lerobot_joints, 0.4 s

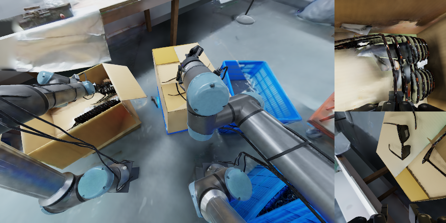R joints 110 -109 123 -168 -107 -52, 466 -74 809, 91 3 -42, -38 49 -79, 34. L joints 112 -64 107 -147 -118 -188, 584 542 438, 38 -36 -85, 33 -81 49, 5. Camera 69 -3 1108, 45 1 -89, 1 -100 0
{"right_j1.pos": 110.3, "right_j2.pos": -108.9, "right_j3.pos": 123.0, "right_j4.pos": -168.2, "right_j5.pos": -106.7, "right_j6.pos": -52.1, "right_grip.pos": 39, "left_j1.pos": 111.5, "left_j2.pos": -64.2, "left_j3.pos": 106.9, "left_j4.pos": -147.3, "left_j5.pos": -118.1, "left_j6.pos": -187.8, "left_grip.pos": 6}

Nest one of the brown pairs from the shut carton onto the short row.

{"right_j1.pos": 110.3, "right_j2.pos": -108.9, "right_j3.pos": 123.0, "right_j4.pos": -168.2, "right_j5.pos": -106.7, "right_j6.pos": -52.1, "right_grip.pos": 39, "left_j1.pos": 111.6, "left_j2.pos": -63.9, "left_j3.pos": 107.2, "left_j4.pos": -147.8, "left_j5.pos": -118.1, "left_j6.pos": -187.8, "left_grip.pos": 23}
